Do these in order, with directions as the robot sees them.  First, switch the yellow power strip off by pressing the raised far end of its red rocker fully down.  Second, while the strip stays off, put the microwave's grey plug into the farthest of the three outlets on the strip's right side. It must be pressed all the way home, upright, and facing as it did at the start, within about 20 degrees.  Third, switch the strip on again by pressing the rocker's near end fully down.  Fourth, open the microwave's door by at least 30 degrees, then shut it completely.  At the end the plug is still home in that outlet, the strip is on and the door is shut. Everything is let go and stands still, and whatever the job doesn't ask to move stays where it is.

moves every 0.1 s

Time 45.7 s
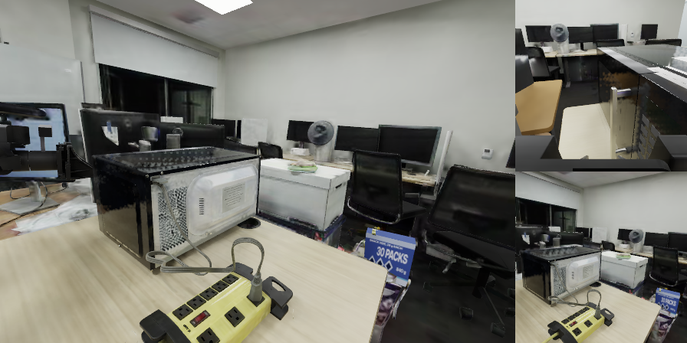C512 R376547422576505565565503424032

R529518511496515498500
R521523506494512498500
R516524503493509498500
R512525499492507498500
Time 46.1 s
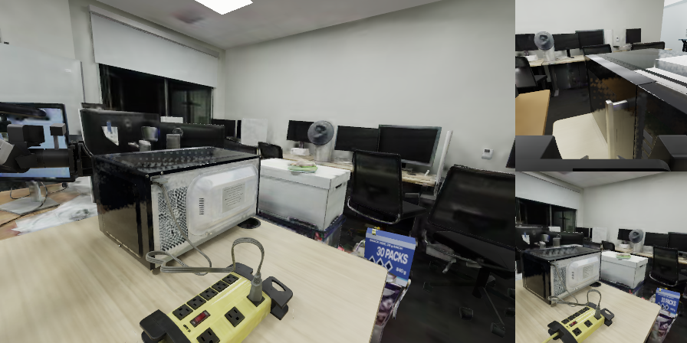C512 R381546427581503558558505419032

R510526496491505498500
R508526495491504498500
R507526496491504499500
R507526496491504499500
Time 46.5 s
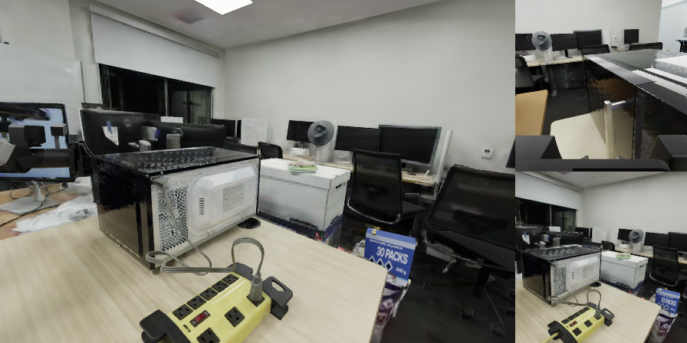C512 R381546426582503557557504418032

R507526496492504499500
R506524496492503499500
R504517497495502499500
R502507498
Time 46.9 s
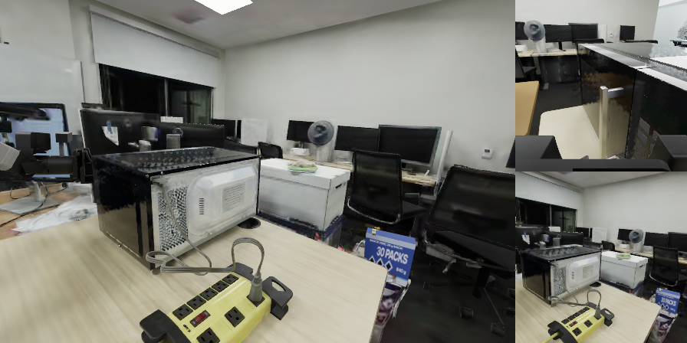C512 R383553426584506554554498416032

hold
hold
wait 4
R516500511500502500500
R532502522500504500500
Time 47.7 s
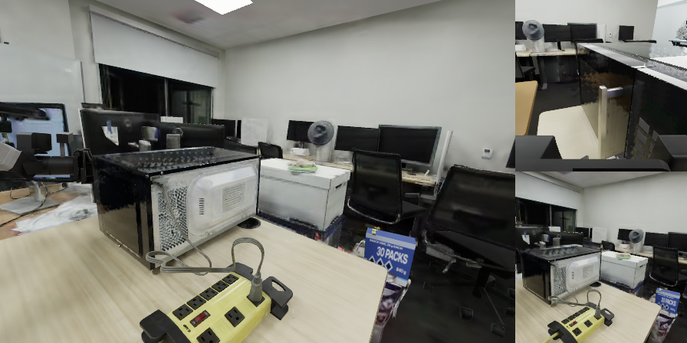C512 R385553427585505553553499415032

R541502528500504500500
R542505526
R527506523497498500500
R513506524497495500500
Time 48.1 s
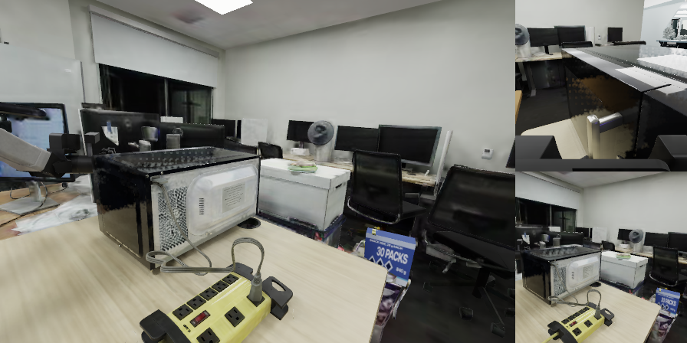C512 R399552433588504547547500412032

R497505525497494500500
R487505525497493500500
R480505528497491500500
R475506532496489500500
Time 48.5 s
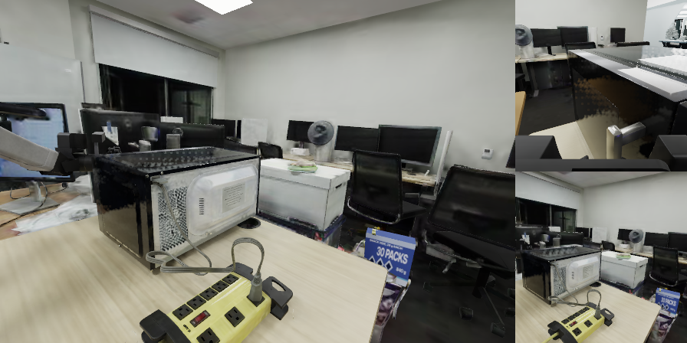C512 R399552439588504548548501412032

R470507537496486500500
R462506546498481501500
R454505555499475502500
R448505560500471502500
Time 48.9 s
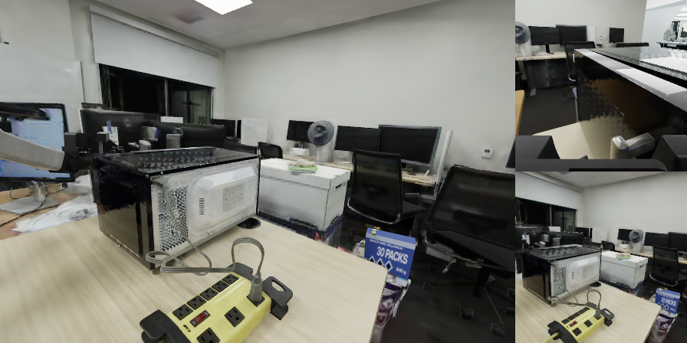C512 R396552447586504550550499414033

R450506554499472502500
R462508539497479501500
R476509524496486500500
R482511516495490500500
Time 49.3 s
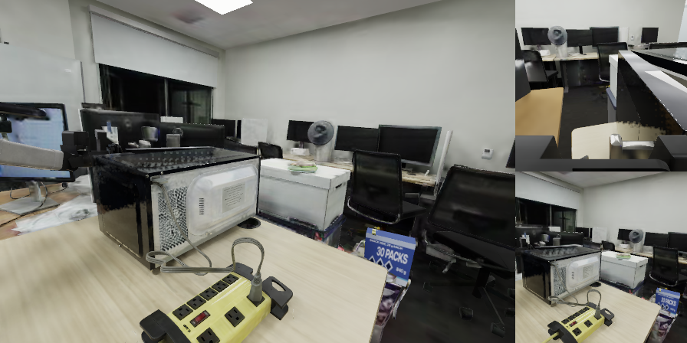C512 R387551458576503564564501424032

R483511507495493500500
R483510502496494500500
R476509493497494500500
R468508485497494500500
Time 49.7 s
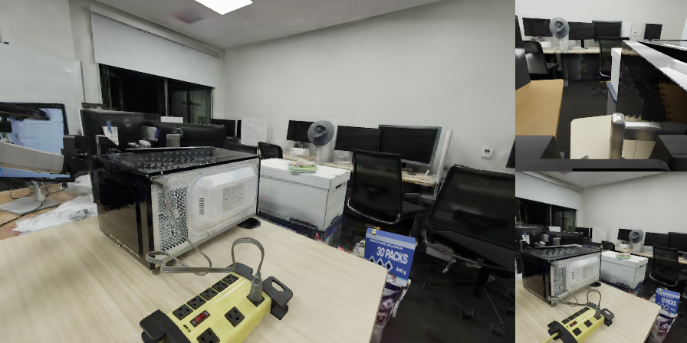C512 R386560457575509565566494425032

R461492479501494500500
R458465479509494501500
R466445480515494502500
R477438480517494503500
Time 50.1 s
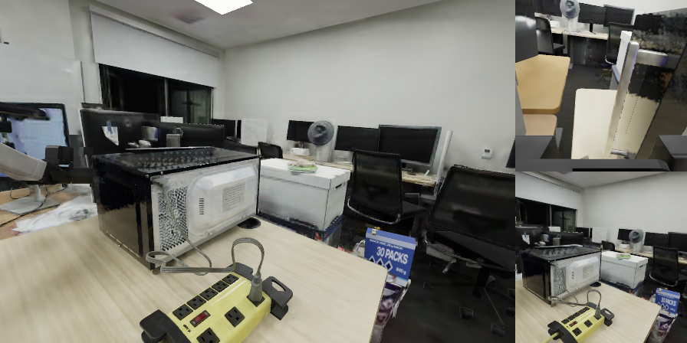C512 R375567447571514569571487431032

R487444486516495503500
R491455492514496502500
R492466499512496502500
R492475500509496502500
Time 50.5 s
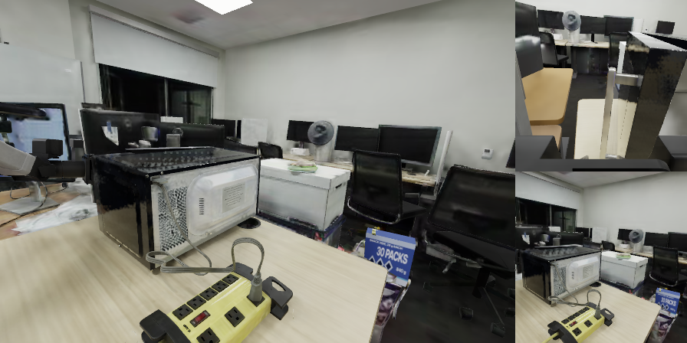C512 R374561444570510571571493430032

R493476501507496502500
R492473502507496501500
R492472503508497502500
R492472502508497502500
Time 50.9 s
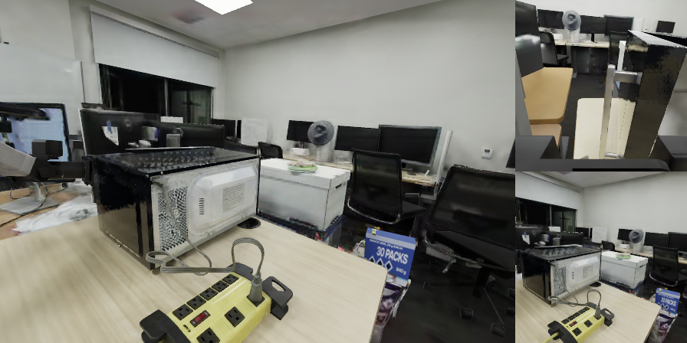C512 R374560444570510571572493431032

R494473502507497501500
R495479502506498501500
R496488502504498501500
R497501501
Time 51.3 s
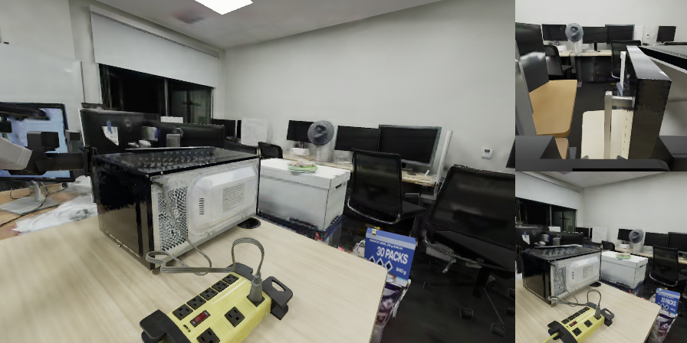C512 R373552445568505573573500431032

R497509500
R498510500
R498508500
R499507500
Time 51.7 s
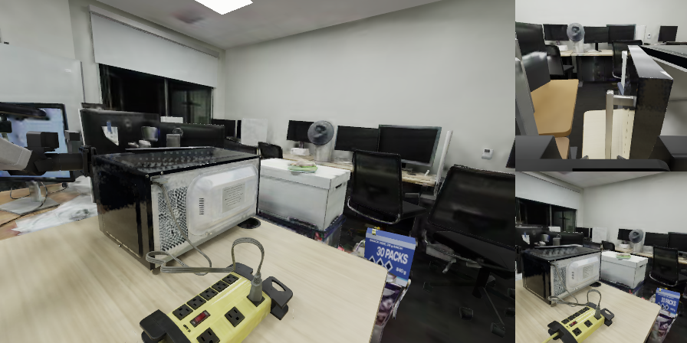C512 R373552445568505573573499432032

R499507500
R500507500
R500507500
R501507500
R500507500
R502506488498498500540
R505506476498495500540
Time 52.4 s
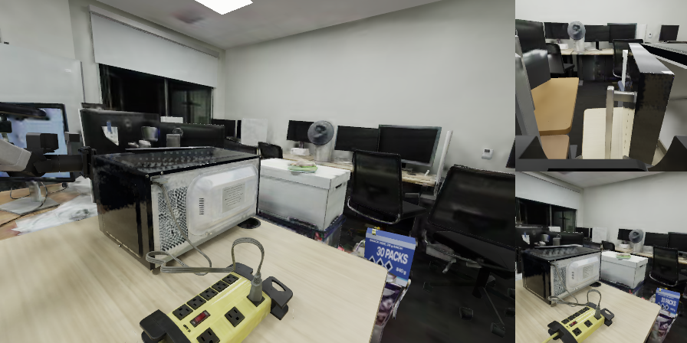C512 R373554444568506574574499432045

R515502470499489500528
R526480474505485501506
R534460499512488502500
R541451520514493501500
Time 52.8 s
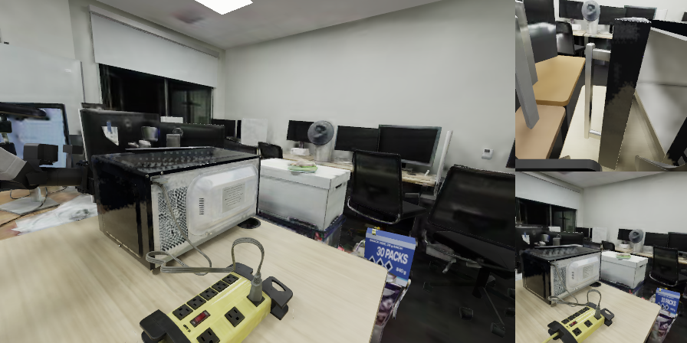C512 R377565433558516580581492442074

R525456534513495500500
R507466538510494499500
R490482542506492499500
R480503542500491498500
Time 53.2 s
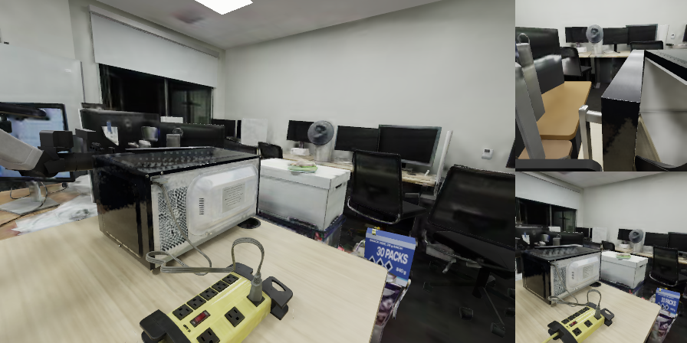C512 R384550445555504583583502445074

R479515542496492498500
R477516544494492498500
R484513543495493498500
R491511541495494498500
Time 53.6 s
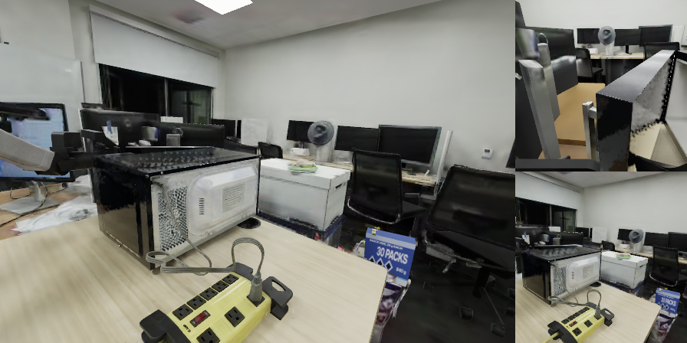C512 R378551457550503587587502450074

R500512531494496498500
R507514522493498498500
R509516512493499498500
R509517508493500498500
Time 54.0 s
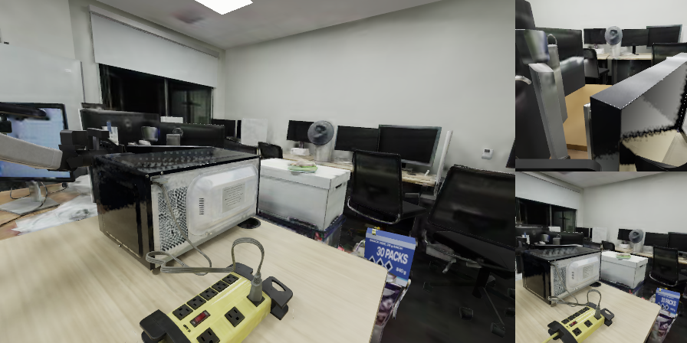C512 R375550466546503589589503454074

R510517504494500498500
R510515502495501499500
R511514501495501499500
R511513501496501499500
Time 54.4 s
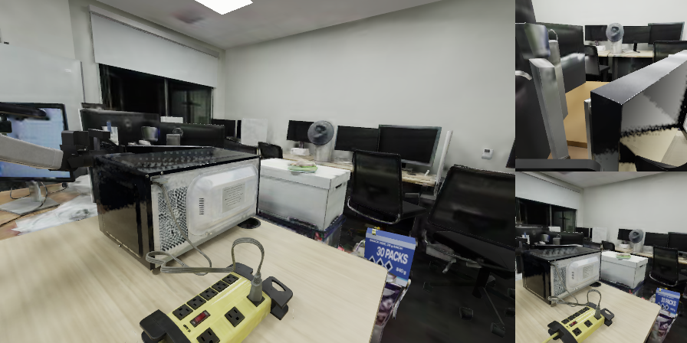C512 R375552467545505589589501455074

R511512501497501499500
R510510501497501499500
R507507500
R503502500
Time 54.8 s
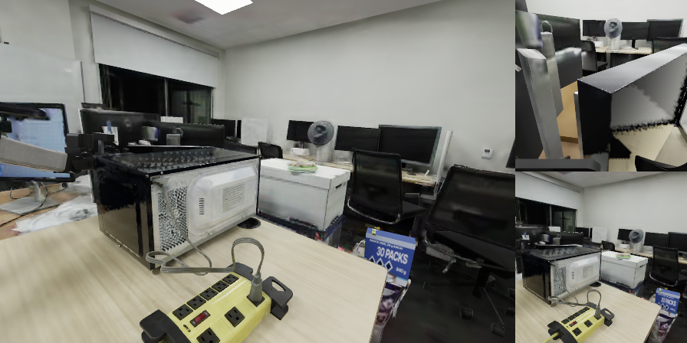C512 R378555467546508588589499454074

R499498500
R497496501
R497496501
R498496501
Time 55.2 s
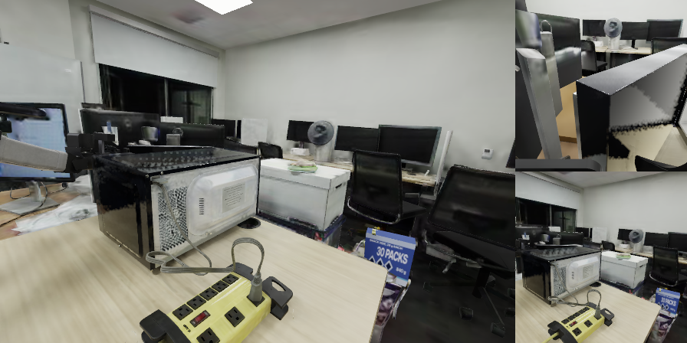C512 R378555467546508588589499454074

R498498500
R498500500
hold
R510500502501504500500
R521501504501507500500
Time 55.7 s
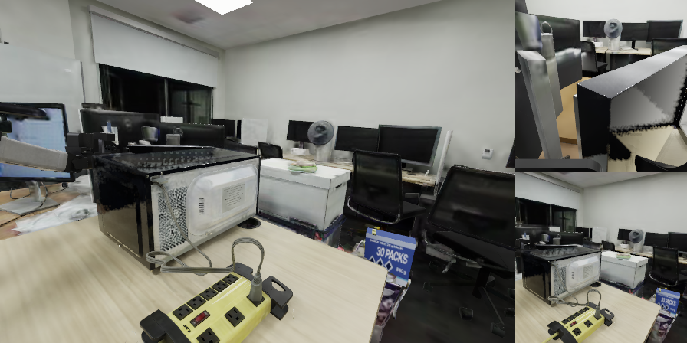C512 R378554468546506588589500454074

R524502496500511500500
R527507484498515500500
R529509469497521500500
R528507458498525500500
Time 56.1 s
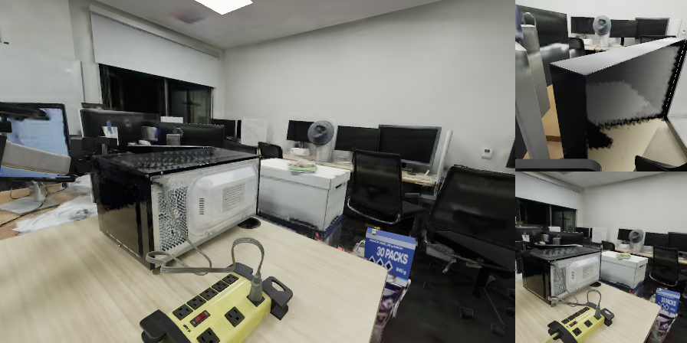C512 R383562464555511583584496445074

R527488452502526500500
R527463451508527499500
R526446453514526499500
R525441454516525499500
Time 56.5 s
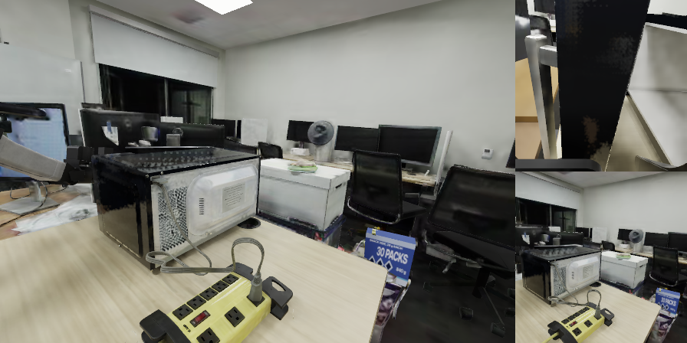C512 R390568450571515568570487430074

R518445462516520500500
R513454469515515501500
R504461476514510501500
R497467479513508501500
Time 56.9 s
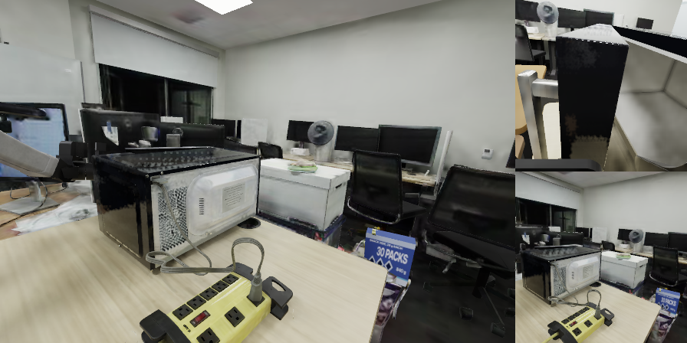C512 R394563442579512560561488422074

R481467478512505501500
R466465477512503502500
R463463481513499502500
R467460487514496503500
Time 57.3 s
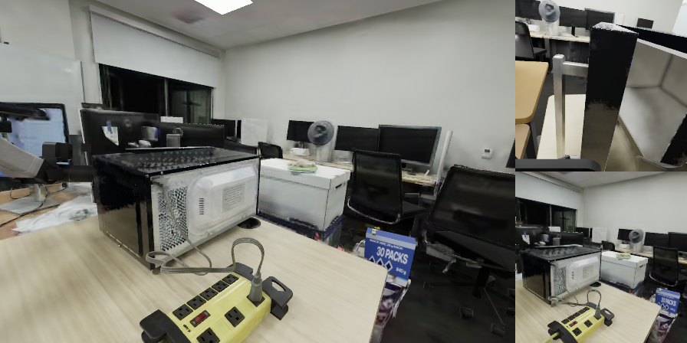C512 R386563437578512561562487423074

R481461491514497503500
R491464493513498503500
R498468495512500503500
R499471496511500503500
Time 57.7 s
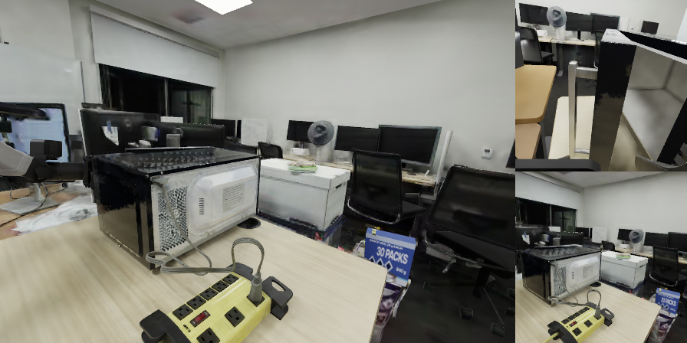C512 R380561436576510564565489425074

R500472496511500503500
R500472496511500503500
R500471497511500503500
R500470497511500503500
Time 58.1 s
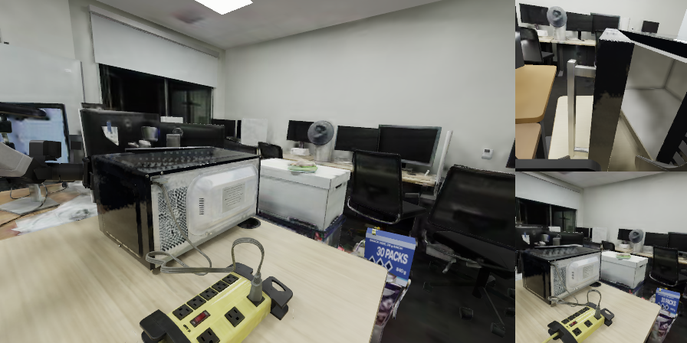C512 R380560435576510564565490425074

R500470499510500503500
R500477500508500502500
R500489500505500501500
R500502500
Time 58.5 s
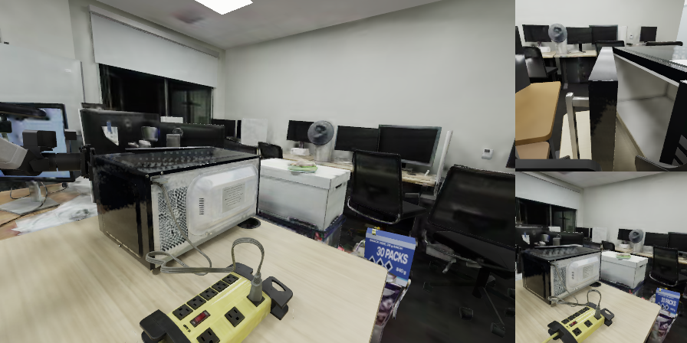C512 R380551435576505565565500424074

R500510499
R500511499496500499500
R500509499497500499500
R500509499497500500500
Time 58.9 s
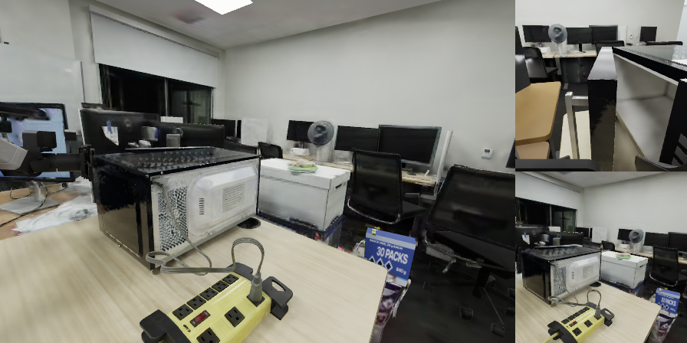C512 R380551435576505565565500424074

R500509499497500499500
R500507500
R500507500
R500507500
R500507500
R493507509498500500460
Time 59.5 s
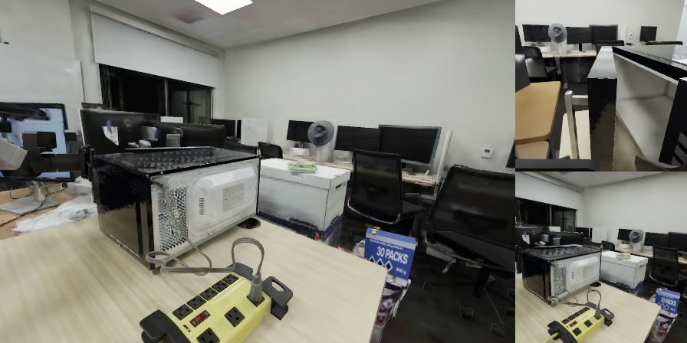C512 R380552435576505565565500424067

R486508519498499500460
R484507529498499500473
R482504533498499500495
R492502529498499500509
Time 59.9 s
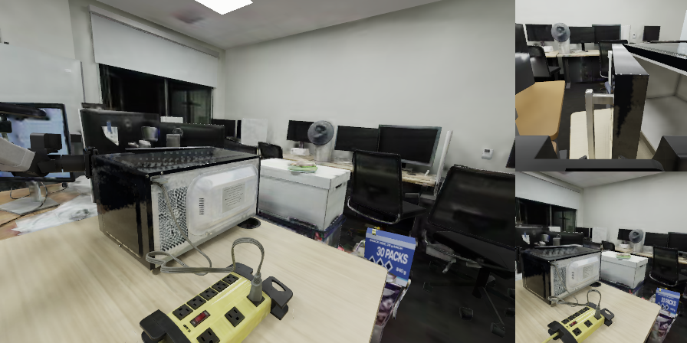C512 R377553444575505566566500425034

R504502524497501500500
R517503521497502500500
R524504521497503499500
R530506518497504499500
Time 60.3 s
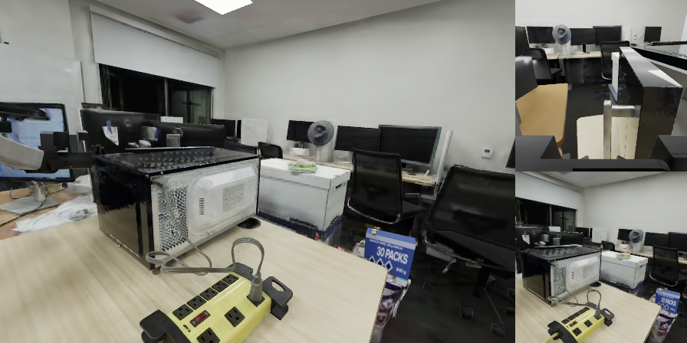C512 R379552451575504566566501425032

R532507516496503500500
R526507509495502499500
R520505504496501499500
R515504498497502500500
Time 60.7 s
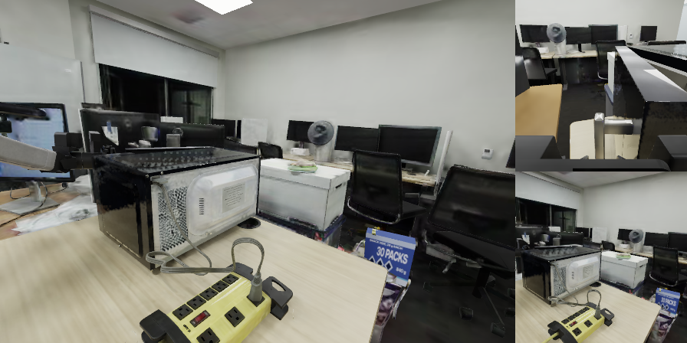C512 R384553454577505564564500423032

R518504494497503500500
R520504490497505500500
R523504485497506500500
R526503479497509500500
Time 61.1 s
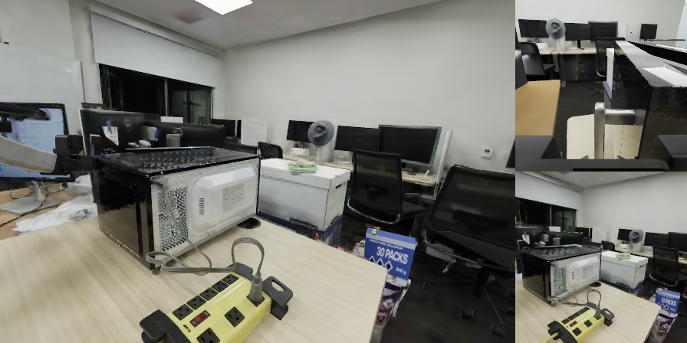C512 R385558452577507563564496423032

R528493475500510500500
R500500500500500500500
R500500500500500500500
R498490505
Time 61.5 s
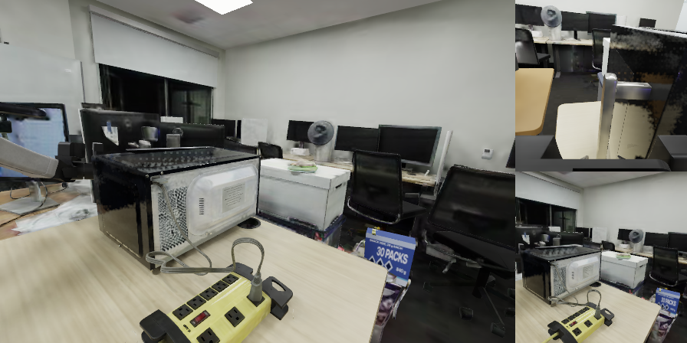C512 R387564449578511562563492423031

R500491503
R500491503
R502484504507500500500
R504477504511499500500
R506472505511500500500
R509468504509501500500
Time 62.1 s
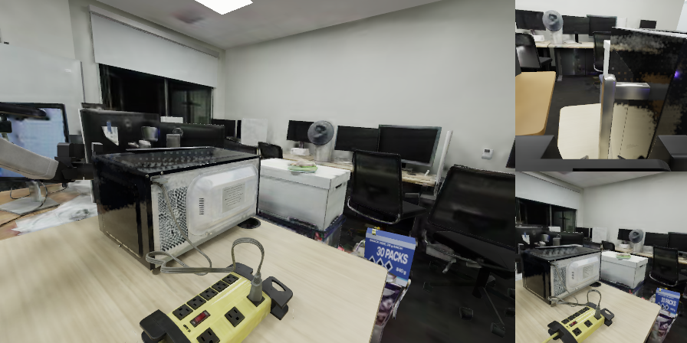C512 R387563450577509563563494423031

R511464503507503500500
R512461503507504500500
R513459499507505500500
R516462495506505500500
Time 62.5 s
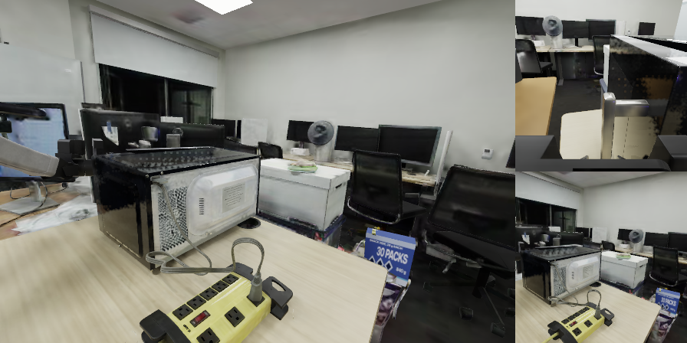C512 R388560451578507563563497422031

R517470490504506500500
R517471487504507500500
R518471484504508499500
R517470482504508499500
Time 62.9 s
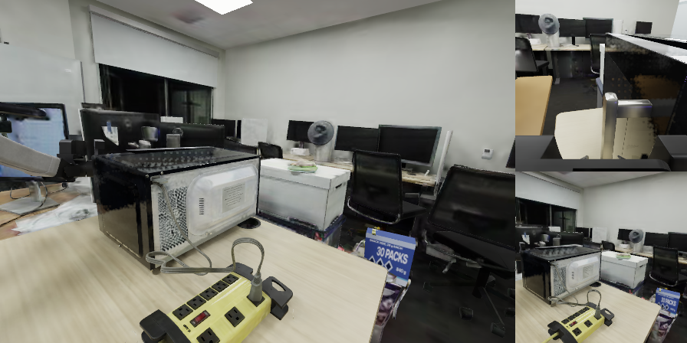C512 R390561449579508561561495421031

R518468481505509500500
R519466480507510500500
R520463479508512499500
R522463477508513499500
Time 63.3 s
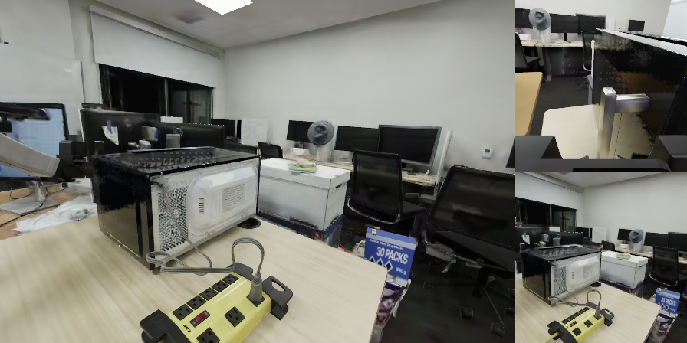C512 R392562445582509557558493419031

R522463477509513500500
R525463475509513500500
R527464475509514499500
R530464473508515499500
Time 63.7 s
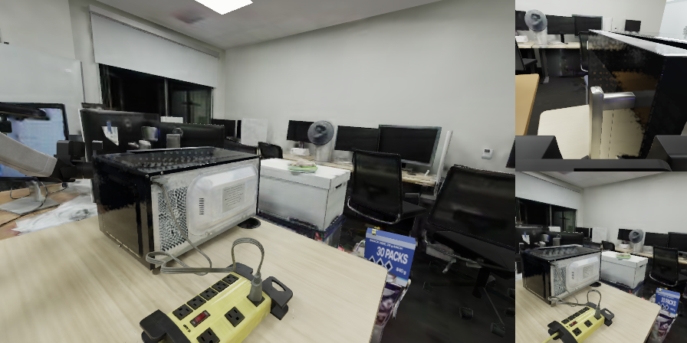C512 R393561442583509555556495417031

R534465471507516499500
R537465469506517499500
R537465470506517498500
R535465472505517498500
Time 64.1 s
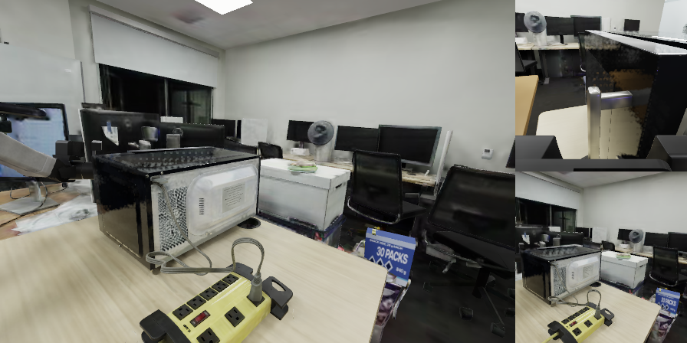C512 R394561441583509555556496417031

R534465474505517498500
R533466475505517498500
R533466475505517498500
R533465475505517498500
R532466476505516498500
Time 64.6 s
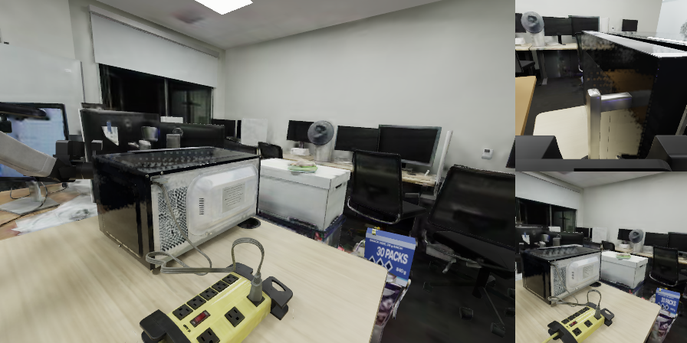C512 R395560439584508553553497415031

R529468478505515497500
R521475483504512498500
R500500500500500500500
R500500500500500500500
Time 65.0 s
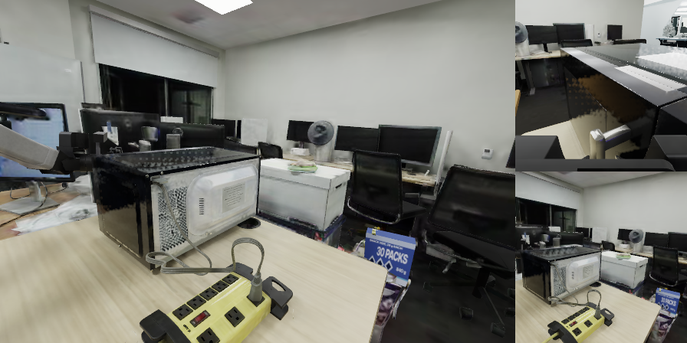C512 R402552436588506546546500411029

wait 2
R492505494498503499500
R485509487497505499500
R471509483497502499500
R458509480497499499500
R448509477497494498500
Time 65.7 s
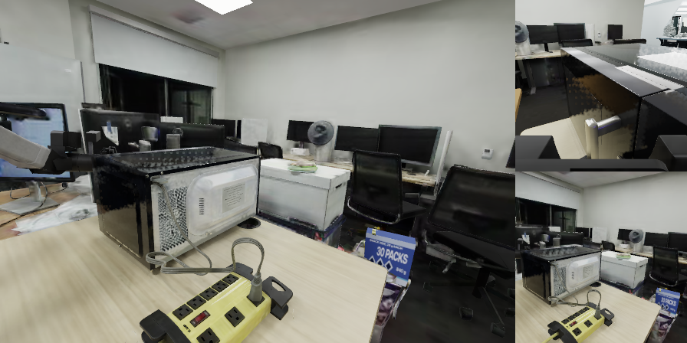C512 R399552432588506547547500412033

R441510475497490498500
R443511480498488499500
R445509491501486500500
R453509501502487500500
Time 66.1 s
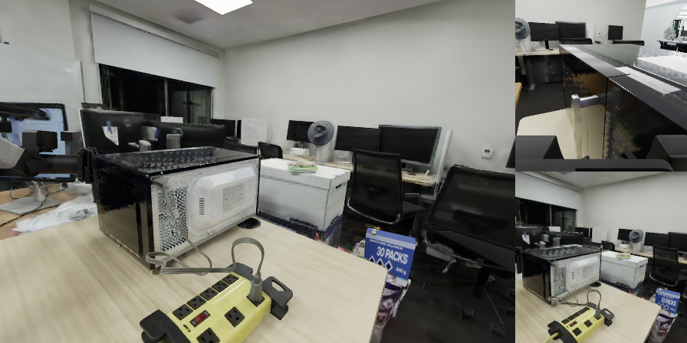C512 R391551420588506548548496412030

R456510507501486500500
R460511512501487501500
R462512514500487501500
R463512515500488501500
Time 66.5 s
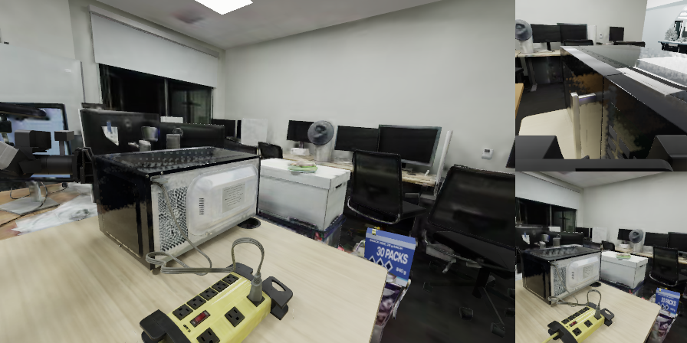C512 R389551418587505549549497413030

R464512515500488501500
R463513515500488501500
R463512515500488501500
R467513514500488501500
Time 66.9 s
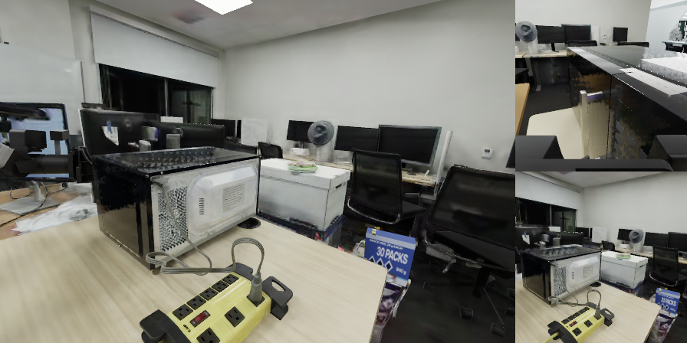C512 R384550420585505552552498415030

R478513511499491501500
R492513508499495500500
R499512505
R502512503
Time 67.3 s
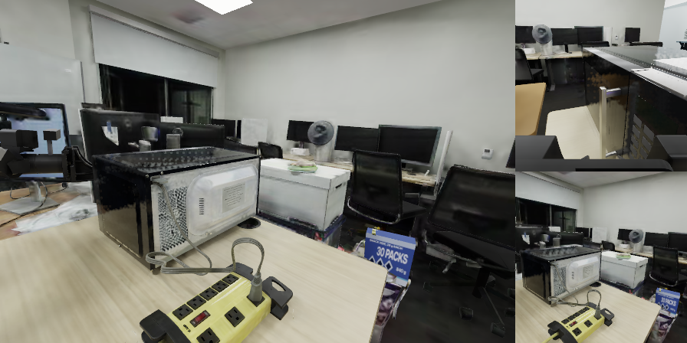C512 R379550422581504558558500419030

R503513501
R503511500497500500500
R503507499
R504502498
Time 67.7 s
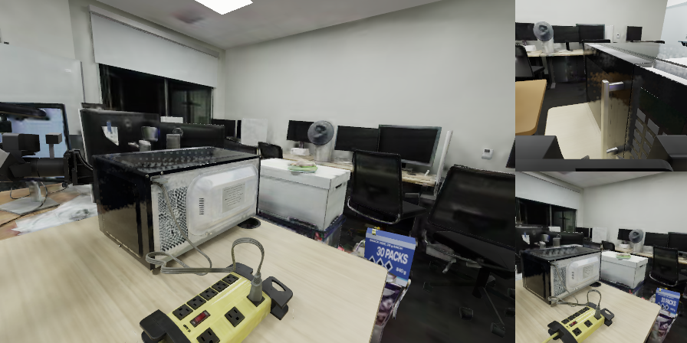C512 R379553422581505558559498419030

R503501498
R502501499
R500501499
hold
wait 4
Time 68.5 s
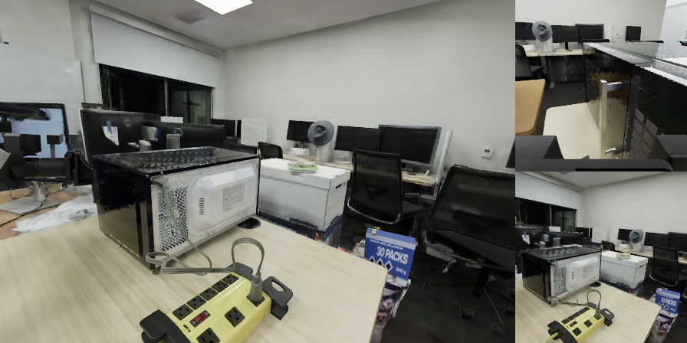C512 R380553422581505558558498419030

hold
hold
hold
hold
